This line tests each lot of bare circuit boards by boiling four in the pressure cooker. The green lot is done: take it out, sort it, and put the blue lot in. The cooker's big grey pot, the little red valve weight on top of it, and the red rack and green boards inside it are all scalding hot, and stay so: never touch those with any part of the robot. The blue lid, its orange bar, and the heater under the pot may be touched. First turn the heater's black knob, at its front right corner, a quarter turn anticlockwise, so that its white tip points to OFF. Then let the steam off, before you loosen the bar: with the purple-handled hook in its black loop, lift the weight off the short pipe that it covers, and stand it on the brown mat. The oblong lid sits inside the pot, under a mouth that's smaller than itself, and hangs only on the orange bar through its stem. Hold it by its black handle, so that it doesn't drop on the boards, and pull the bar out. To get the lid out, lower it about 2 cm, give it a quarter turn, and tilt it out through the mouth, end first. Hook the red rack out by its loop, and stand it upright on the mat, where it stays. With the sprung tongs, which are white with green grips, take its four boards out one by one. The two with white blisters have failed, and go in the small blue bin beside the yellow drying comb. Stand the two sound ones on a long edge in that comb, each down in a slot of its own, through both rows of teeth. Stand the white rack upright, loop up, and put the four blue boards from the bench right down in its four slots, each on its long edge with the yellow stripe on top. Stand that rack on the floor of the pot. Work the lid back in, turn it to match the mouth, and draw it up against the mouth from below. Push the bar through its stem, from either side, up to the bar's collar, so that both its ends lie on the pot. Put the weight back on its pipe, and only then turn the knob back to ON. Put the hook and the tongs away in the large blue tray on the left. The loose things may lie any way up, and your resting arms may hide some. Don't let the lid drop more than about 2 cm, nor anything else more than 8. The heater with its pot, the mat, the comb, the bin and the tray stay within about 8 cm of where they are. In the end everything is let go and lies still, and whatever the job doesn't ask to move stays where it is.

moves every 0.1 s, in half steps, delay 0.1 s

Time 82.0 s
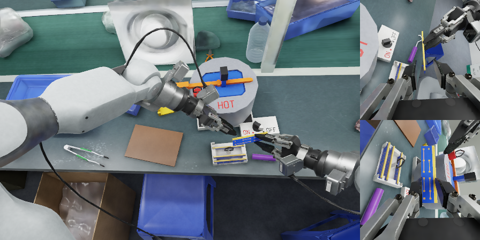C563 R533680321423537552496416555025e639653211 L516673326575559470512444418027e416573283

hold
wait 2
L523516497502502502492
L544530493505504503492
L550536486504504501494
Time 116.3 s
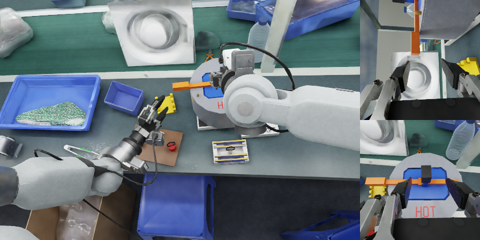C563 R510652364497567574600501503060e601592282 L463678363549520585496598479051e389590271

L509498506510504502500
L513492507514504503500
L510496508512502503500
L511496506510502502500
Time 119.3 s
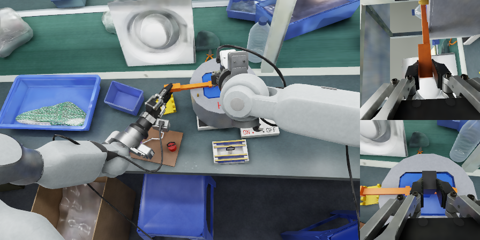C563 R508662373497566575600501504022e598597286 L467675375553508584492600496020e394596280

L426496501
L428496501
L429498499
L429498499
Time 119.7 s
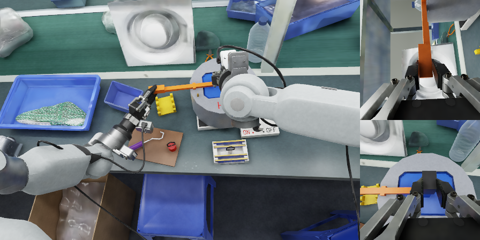C563 R509663373497567575600500504022e598597286 L455675375553508584492600496020e390595275

L450476495
L473456490
R500510502 L500462473
R502522502 L508484461
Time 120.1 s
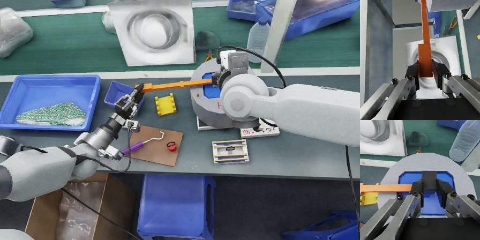C563 R509663373497567574600500504022e598598286 L445670374552507585492600496020e386592268

R500522500500492500490 L513500450
R498514500500482500490 L514500446
R500506500500478500490 L518502445
R502508498500480500490 L522504445
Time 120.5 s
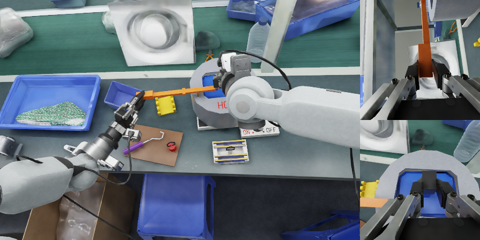C563 R509666373491567574599500512022e602599285 L447668364552507585492600497020e384589263

R500506498500472500490 L539504461
R498504498498464500490 L553506474
R504502499498464500490 L563504485
R505496503502464500490 L564506489
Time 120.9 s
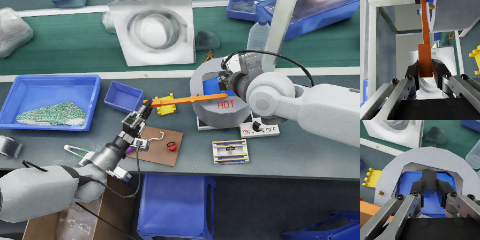C563 R508668372474567569594500535022e609600280 L455668357552507585492600497020e384590263

R505496503502464500490 L565506491
R505498503500464500490e514480481 L565508491
R505496505500466500490e503470486 L563508491
R510494508500470498490 L557508492
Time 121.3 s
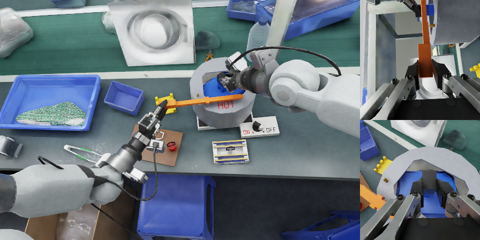C563 R508668371455567559580501560022e613600276 L467669356552507585492600497020e386592269

R510496508500480500490 L542504495
R509496508500476500490 L532504495
R503496505502468500490e483470503 L528504496
R506496511502482500490e479464504 L519504496
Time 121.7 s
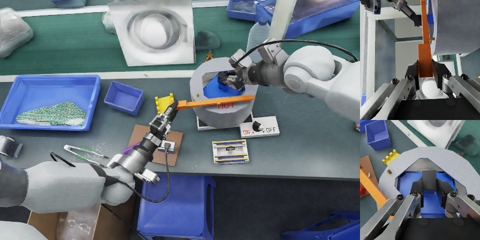C563 R509667370444567548566501575022e613597275 L474670355552507585492600497020e389595274

R508496510502480498490 L517504496
R500496502500470500490 L517504497
R504496509500480500490 L515502497
R504498511502478500490 L509504498
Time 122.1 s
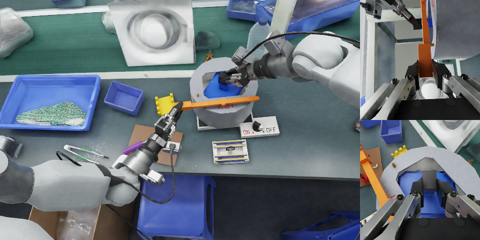C563 R511667370436567538552501586022e609594277 L478671355552507585492600496020e390596276

R498498502502466500490 L504508499
R503500507500464500490e458504532 L502510498
R506498511500466500490 L500510500
R506498511502468498490 L500510502
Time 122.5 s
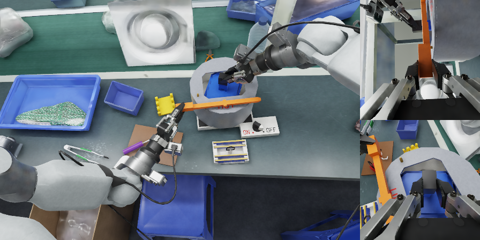C563 R511667370429567521529501596022e603595282 L479672354553507585492600496020e391597277

R506500511502470500490 L500512502e510506512
R502500509502478500490 L500510502e510504512
R504500511502476500490 L500508500500500502525
R501496504500466500490 L498506500500500502524
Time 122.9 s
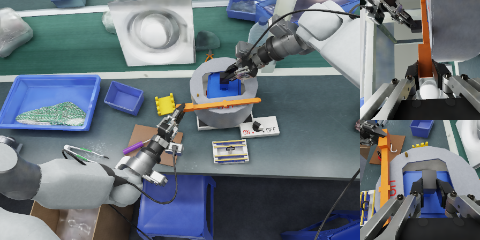C563 R512667370426567506508501600022e595598288 L479673355553507585492600497021e392598279

R500498510500480500490 L498504500500498500521
R501498515 L500502500500498500507
R503496507
hold
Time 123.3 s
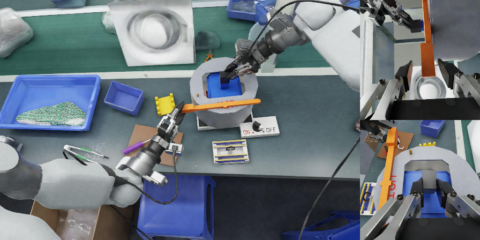C563 R512668371426567497497501600022e587602293 L479674355552507585492600497043e392598279

R498496500
R496496499
R496496499
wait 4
R500502490512500501490 L485502476
R500506480522500501490 L471502453
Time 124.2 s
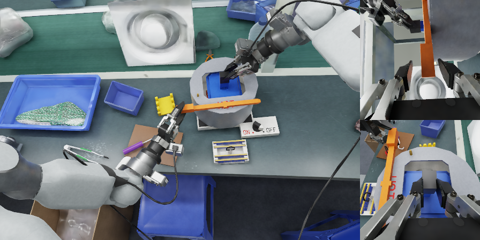C563 R512667372426567498497499600022e589602292 L479674354552507585492600497043e392598278

R500510463524496501490 L456508448490498498500
R495514458522496501490 L450512455481498494500
R495514458522496501490 L451514469473496490500
R498512461524496501490 L451516481468494489500
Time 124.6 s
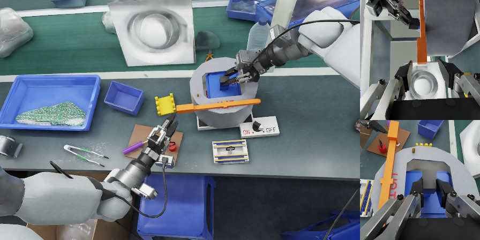C563 R512669368425566509497483598022e599597285 L472676346552512585494599490043e387595271

R498508461524498503490 L452514488466494489500
R500506461522498503490 L451514490468494489500
R500500463524498501490 L453514490468494489517
R498494469526498502490 L453514490467496491517
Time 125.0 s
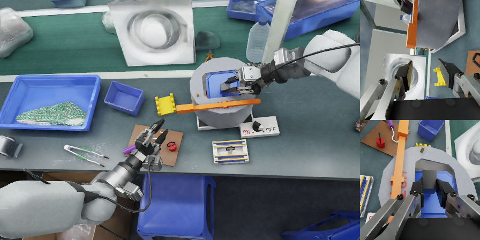C563 R512670362424562520496465594022e609594277 L463681342551528581503594465043e385585261

R496478479524498503490 L453514490467496491512
R498472491522500503490 L450514493467494491500e514452462
R500470500516500501490 L448514493467494491500e515456466
R499472504510500500490 L450512493468494489500
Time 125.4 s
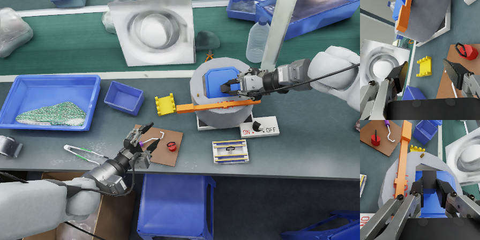C563 R512667359423556531496448585022e615592271 L453686339551547572513579440059e388573254

R499470514506500499490 L448514495467494491500
R500470520 L448516495467494491500
R500462537e490502510 L448516495469494491500e506484481
R500452549e484502517 L448518493469494491500e491496476
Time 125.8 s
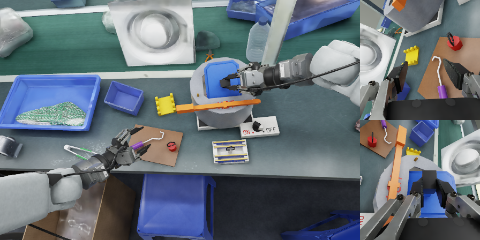C563 R512661361423556532495445584022e615590270 L445691335553560560521559422059e393566251

R499450543498502502490 L449512497468494489500
R502454529492502500490 L449512497468496489500
R504460521490502500490 L447516497469496491500e474518478
R504456521492502500490 L446522493467494491500e456534468
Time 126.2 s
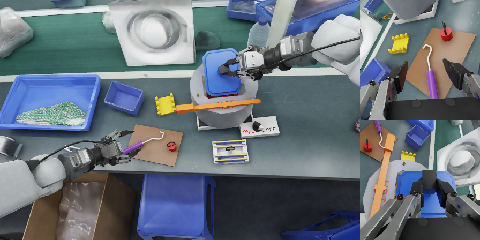C563 R511652367423557530495449586022e612589273 L436695332557569545528535411059e393565250

R527470510495512503490 L458508503475494491500
R549482502500520508490 L464504507483496494500
R564492489499522512490 L471506502485496495500e478524489
R563498481497524514490 L476508499484496497500e472528486
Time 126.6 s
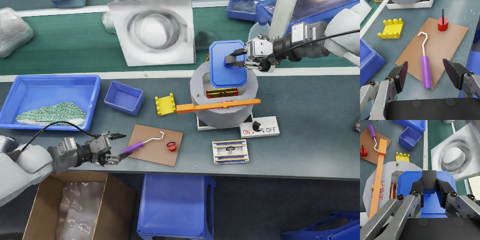C563 R517646368424554535506451587022e615589269 L429699330560573533532516407059e388570247

R561496480497524514490 L481502504489498496500
R562494478497524512490 L482500506491498496500
R563496481499524512490 L481506504493498496500
R561494480499524514490 L485506501492498498500
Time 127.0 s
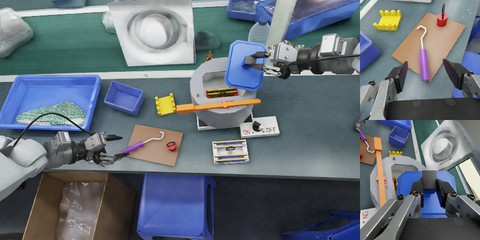C563 R530645365426547548526454585022e627592256 L426700329562574527534506406059e385573246

R561496480497524514490 L485506501492498498500
R561494480497524512490 L485504501492498498500
R557494482499522512490e538540439 L485504501494498499500
R547496483500518510490e530538447 L489502502496500499500
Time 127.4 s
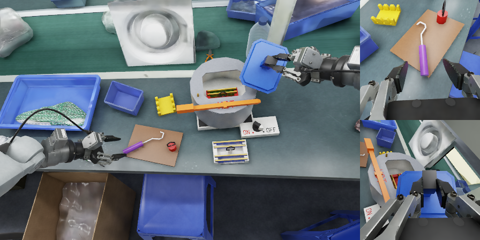C563 R542643362432541560544458579022e635598244 L423701329563574524535500406059e384575247

R535498487500514508490 L491502502497500497500
R518498492499508504490 L493502503
R518496494499508504490 L495502503
R520496494501508504490
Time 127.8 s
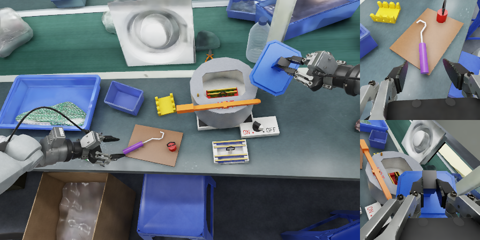C563 R548642360435538566553461575022e639603236 L422701328564574522535498406059e384576247

R522498494501508504490
R515500495500506502490
R513500497500506502490
R513500497
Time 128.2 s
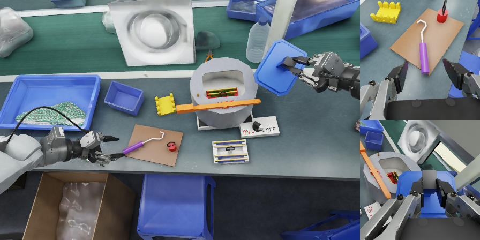C563 R551642359437537569557462573022e640605233 L422701329564574522535498406059e383576247

R513502497500504502490
R513502497500506502490
R511502496500506502490
R505502495
